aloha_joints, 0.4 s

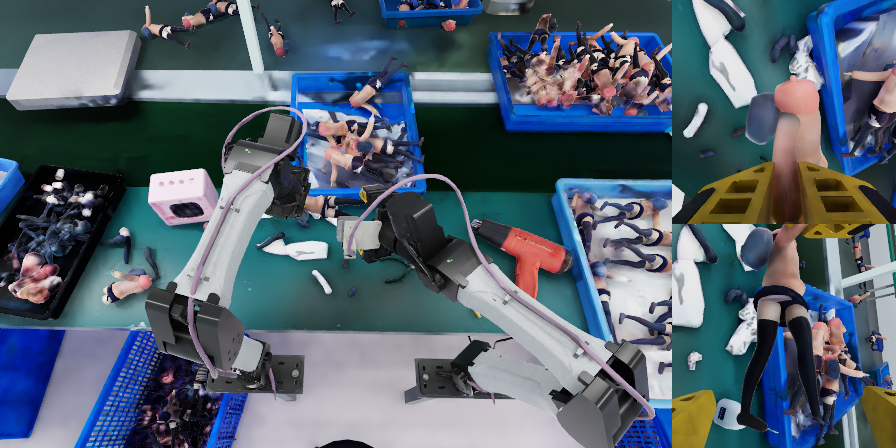R joints 41 65 51 -19 2 -63, 278 2 221, 66 52 -54, 65 -3 76, 87. L joints -14 86 88 -72 4 -90, 311 137 221, 30 -15 -94, 92 -23 33, 12. Camera -96 46 890, 47 2 -88, 2 -100 -1
[-0.251, 1.507, 1.532, -1.263, 0.078, -1.571, 0.13, 0.709, 1.139, 0.883, -0.325, 0.037, -1.101, 0.92]

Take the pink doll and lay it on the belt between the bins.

[-0.251, 1.500, 1.532, -1.262, 0.078, -1.571, 0.00, 0.724, 1.155, 0.865, -0.251, 0.078, -1.091, 0.91]
